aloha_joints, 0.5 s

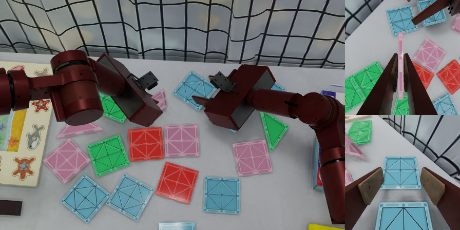R joints 159 -90 -104 -37 53 57 -61, 611 -84 34, 43 63 -65, 83 -56 0, 55. L joints -31 98 -148 68 68 40 -20, 555 37 76, 23 -38 -90, -77 -64 7, 6. Camera 149 -34 917, 41 2 -91, 6 -100 0
[-0.544, 1.714, -2.583, 1.193, 1.183, 0.690, -0.355, 0.08, 2.774, -1.572, -1.820, -0.645, 0.925, 0.994, -1.064, 0.74]

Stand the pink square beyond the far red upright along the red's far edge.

[-0.540, 1.685, -2.604, 1.166, 1.067, 0.728, -0.038, 0.00, 2.761, -1.588, -1.750, -0.634, 0.896, 1.003, -1.107, 0.74]
